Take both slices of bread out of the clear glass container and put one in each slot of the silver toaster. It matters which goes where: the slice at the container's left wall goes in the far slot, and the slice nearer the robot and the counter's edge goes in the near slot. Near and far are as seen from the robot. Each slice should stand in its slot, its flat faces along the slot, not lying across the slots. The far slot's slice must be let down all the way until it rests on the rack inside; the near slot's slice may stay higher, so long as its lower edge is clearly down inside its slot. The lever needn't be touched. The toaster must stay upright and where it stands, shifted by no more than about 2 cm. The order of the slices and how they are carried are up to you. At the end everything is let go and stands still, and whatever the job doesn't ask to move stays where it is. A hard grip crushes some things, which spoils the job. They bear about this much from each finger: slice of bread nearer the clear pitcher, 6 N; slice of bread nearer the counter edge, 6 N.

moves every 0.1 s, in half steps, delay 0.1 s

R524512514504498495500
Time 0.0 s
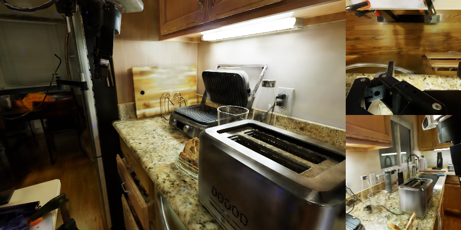C517 R451510358487597478451513586088e379425286

R548522528507498489500
R554524529507498489500
R566532531508496486500
R577536534508496486500
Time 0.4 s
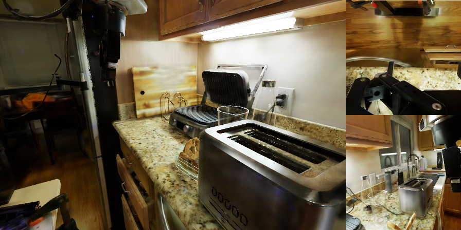C517 R457514363493598483451511586088e382424288

R586540538511496482500
R569532528506496487500
R569534528506496487500
R573536532507494484500
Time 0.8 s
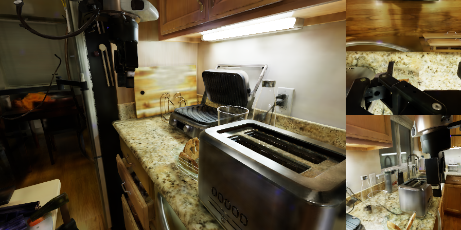C517 R467519368499599488451510586088e387422292

R584540537510494481500
R564532528507494484500
R564536528508494486500
R571540531509494483500
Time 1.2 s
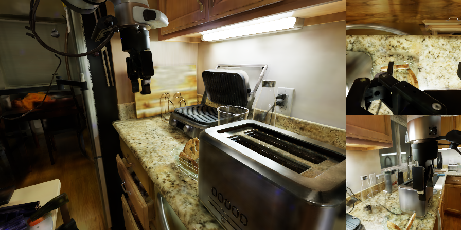C517 R476524373506600493450509586088e392421296

R580546535510494481500
R563538526505494485500
R563542529506496487500
R567544533509496483500
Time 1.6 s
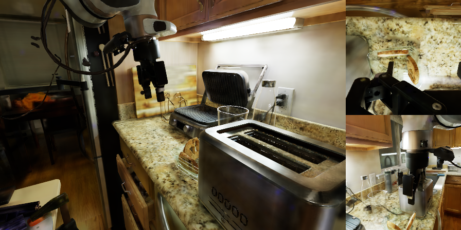C517 R484530377512599497449509585088e397421299

R576550537510496481500
R560542528507498484500
R557548527508498486500
R557546527510498485500
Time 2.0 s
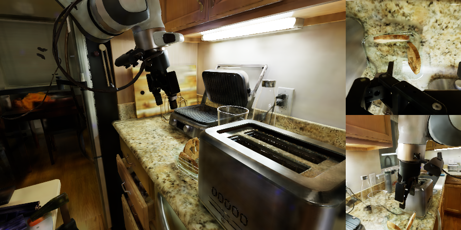C517 R493536381519598502447509585088e404421304

R557544527510498485500
R551542524508500486500
R536530519507500492500
R531524517503500494500
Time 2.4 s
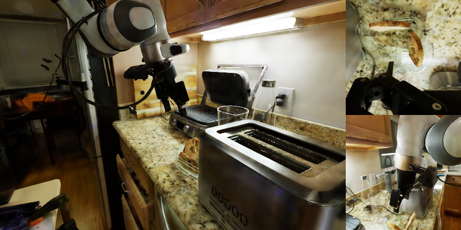C517 R499543384525597507447508584088e411422307

R528518516
R528514516
R528514516
R528512516
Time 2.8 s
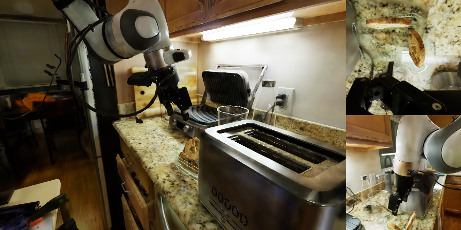C517 R501546385526596507447509584088e415423309

R528512516
R528512516
R528512516
R524508514
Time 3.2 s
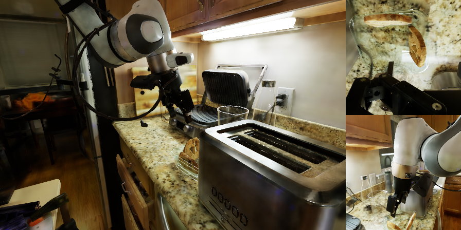C517 R503548386526596507447509584088e418424310

R520504511
R518498508
R516496507
R513496506
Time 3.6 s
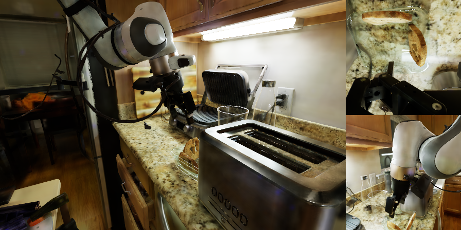C517 R505548387527596507447509584088e420424311

R507498505
R504500502
hold
hold
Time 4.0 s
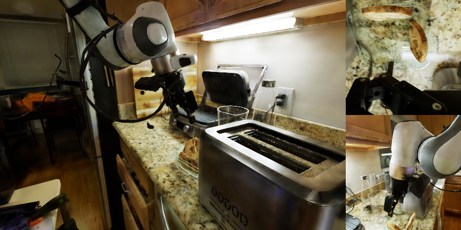C517 R506548388527596507447509584088e420424311

hold
hold
R511518503500500500479
R525536507500500500479
R536558511501500502480
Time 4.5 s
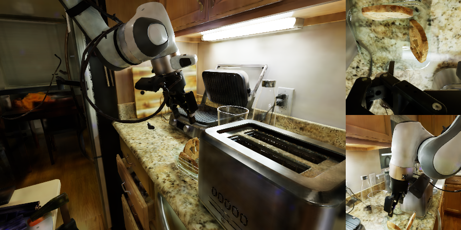C517 R507550388528596507447509584071e423426312

R540570514501500502491
R534560511
R528554509
R526546508
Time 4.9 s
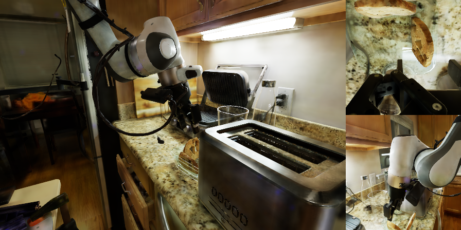C517 R511559389527596508447508584066e430428315

R522538506
R517534506
R514526504
R510520506
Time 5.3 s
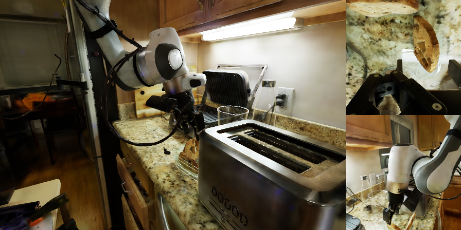C517 R513564390526596508447508584066e436431317

R509518504
R507518505
R507518505
R507520505
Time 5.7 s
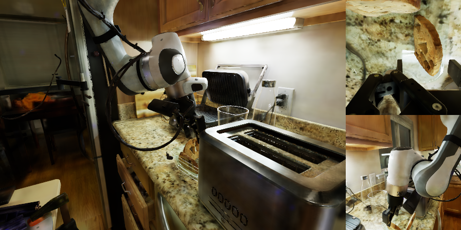C517 R514567390526596508447508584066e438433318

R506514503
R505508501
R504504502
hold
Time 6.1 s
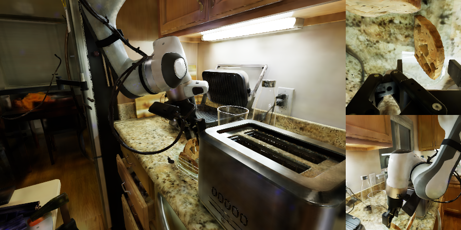C517 R514568390526596508447507584066e439434319

hold
hold
hold
hold
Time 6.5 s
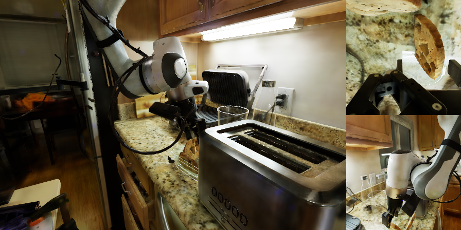C517 R515568391527596508447508584066e439434319

hold
hold
hold
R499498498500500500460
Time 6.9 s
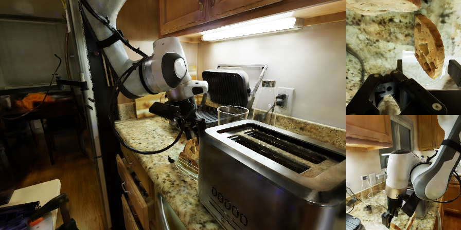C517 R515568391527596507447508584066e439434319

R499498498500500500460
R499498498500498500460
R499498498500498500460
R499498498500500500470
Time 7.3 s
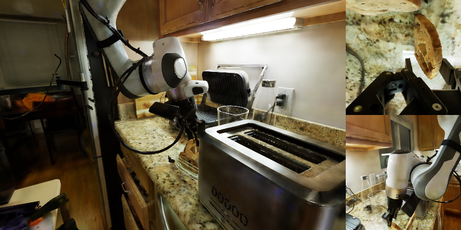C517 R515568391527596508447508584035e439434319

R499500498500500500480
R499500498500500500490
hold
hold
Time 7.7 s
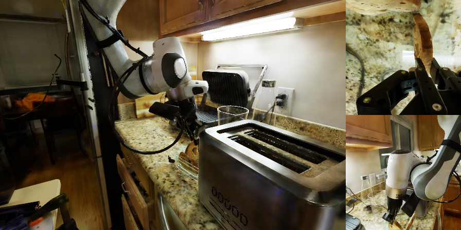C517 R515568391527596508447508584014e438433319

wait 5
R499482498
R496464498
R494434497
R485408495
R474392487
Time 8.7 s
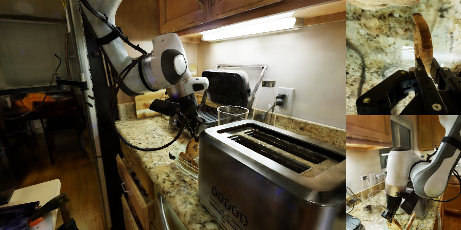C517 R516561392528595509447507585015e434431317

R463384480495498503500
R456388475493498504500
R452396472494498506500
R460430474496498505500
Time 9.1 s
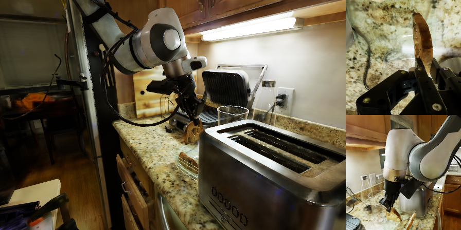C517 R513545392529595509448508585015e425426313

R469460478496498505500
R476488482497498506500
R480500486497498506500
R482502489497498506500
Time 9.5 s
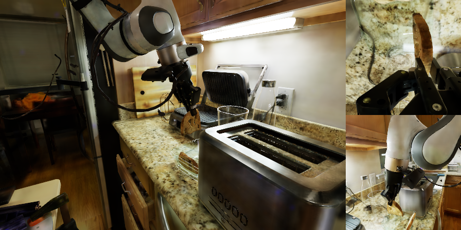C517 R511542390529595508447509585015e420424311

R485500490497498506500
R487498494
R493496495
R495496496
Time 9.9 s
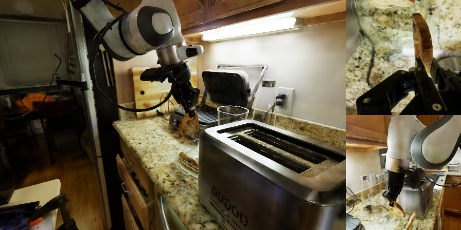C517 R510542389527596508447508584015e420424311

R499498498
R499500498
hold
hold
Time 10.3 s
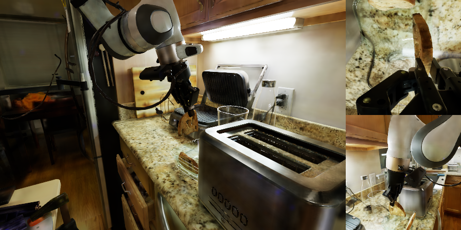C517 R509542389526596507447508584015e418424310

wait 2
R501472497502516503500
R500446496505532504500
R505422488506546506500
R510408485506554506500
R517410477506558506500
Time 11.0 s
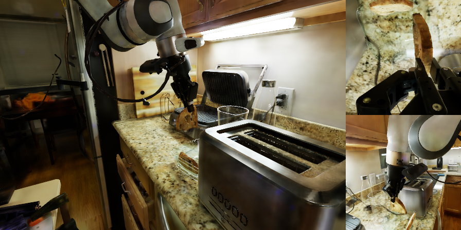C517 R509534387524597505461505592015e415423309

R525416467507560508500
R535428457507560508500
R543438450507560508500
R551450443507560508500
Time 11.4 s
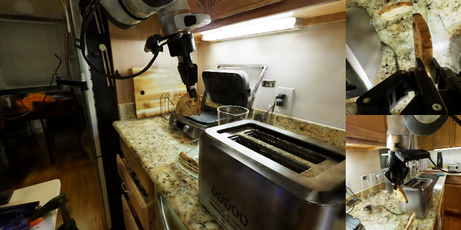C517 R513521379521598501491501600015e411422306

R554460441508560509500
R558468439508562509500
R559474439506562510500
R561480438505562509500
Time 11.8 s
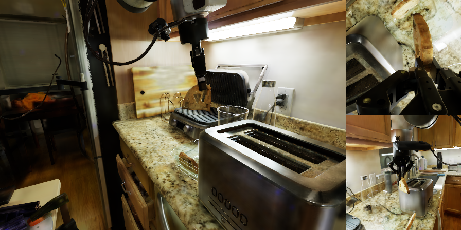C517 R519516368517599498519499598015e411422305

R562486439506560510500
R565492440506560510500
R569498440506560510500
R571500439506562510500
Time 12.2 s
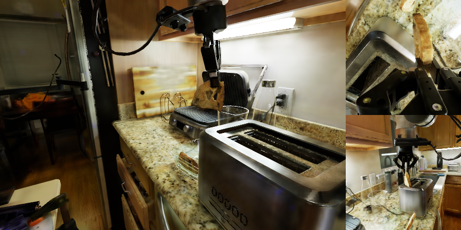C517 R526513357512599497545497589015e414422304

R571502439506562510500
R570504437506562510500
R570506437506562510500
R570508437506562510500
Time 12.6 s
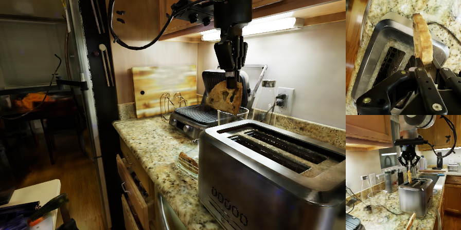C517 R532513347507600498566497575015e419423303

R572508436506562510500
R569510440505558509500
R563510445505554509500
R558510456502546508500
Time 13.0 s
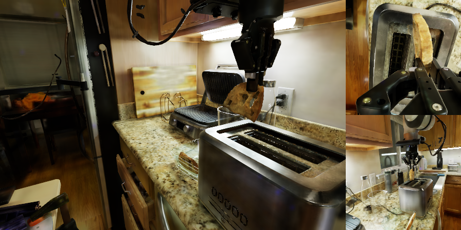C517 R540513336502600500585498553015e425424302

R551510464501534506500
R544508472500522504500
R540508477499514503500
R535508480499512503500
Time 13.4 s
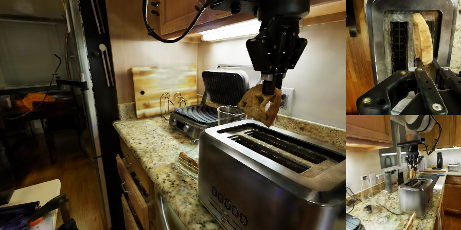C517 R544513332501600501589499546015e428425302

R531508482499510503500
R531510482499508503500
R531510482498508501500
R530510480498506501500
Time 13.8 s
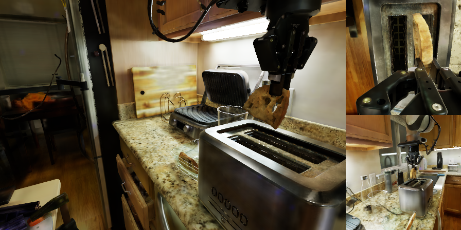C517 R545513330501600501590499544015e429426302

R528510484
R526508490
R524508493
R522508494
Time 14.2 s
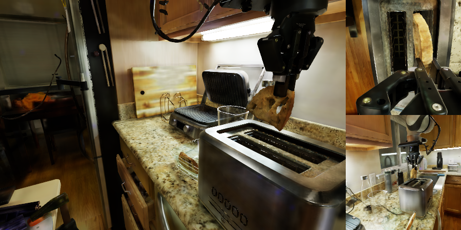C517 R546513328501600501590499544015e430426302

R520510495
R520510495
R518510495
R514506497
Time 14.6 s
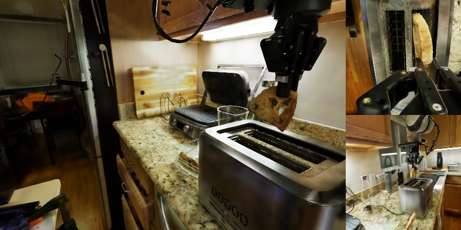C517 R548514328501600501590499543015e431427302

R507502500
R503498501
R498496501
R496498500
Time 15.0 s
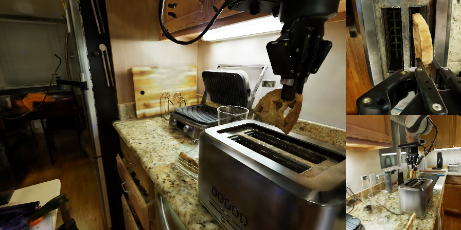C517 R549515328500600501590500543015e433427302

R496498498
R496500498
R495500496
R495500496
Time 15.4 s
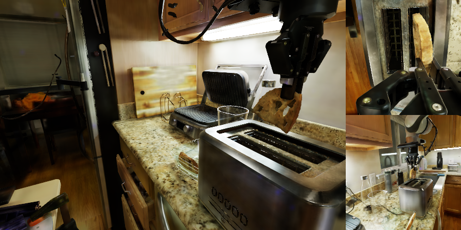C517 R549515328500600501591500543015e433427302

R496500498
R496500498
R496500498
R495500499
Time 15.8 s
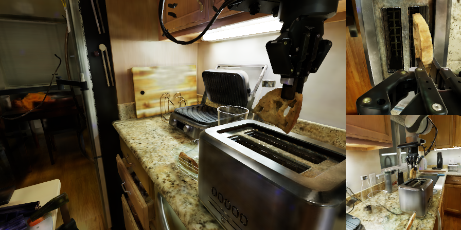C517 R549515328500600500591500542015e434428302

R504506500
R513512499500496500500
R514530501
R514548501
R514566501
R515578503
R515582503
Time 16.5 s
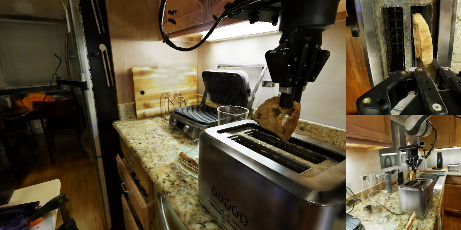C517 R549521328498600499590502543015e435428302

R515578503
R515558503
R515550503
R515542503
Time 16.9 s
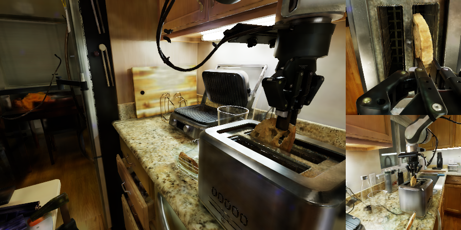C517 R549531328498600499590502543015e438430303

R515540503
R515536503
R517530502
R517528502
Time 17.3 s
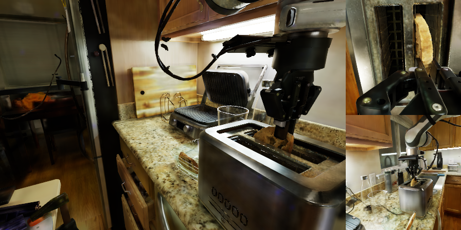C517 R549535328498600499590502543015e439430303

R517528502
R515530503
R515530503
R515524503
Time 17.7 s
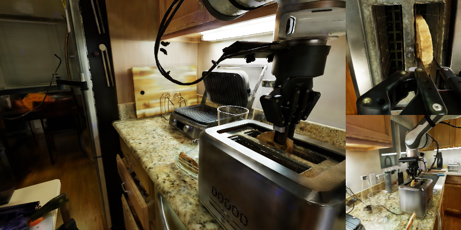C517 R549537328498600499590502543015e440431303

R515518503
R515514503
R515510503
R512510500
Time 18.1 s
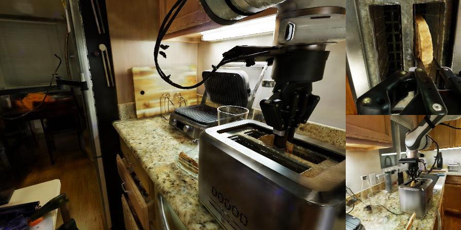C517 R550538328499600500590501543015e441431303

R509508500
R504504500
hold
hold
